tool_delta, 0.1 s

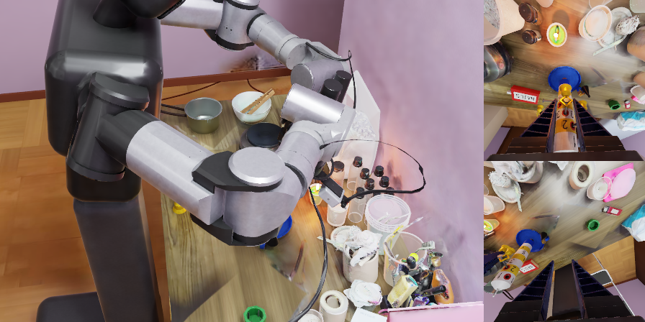R 70 898 821, -16 99 4, -36 -2 -93, 37. L 106 965 1004, -18 98 -9, 41 -1 -91, 35. Camera 1110, 0 67 74, 100 0 0

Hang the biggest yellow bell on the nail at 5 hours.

R500500500500500500501 L506500493500500500501
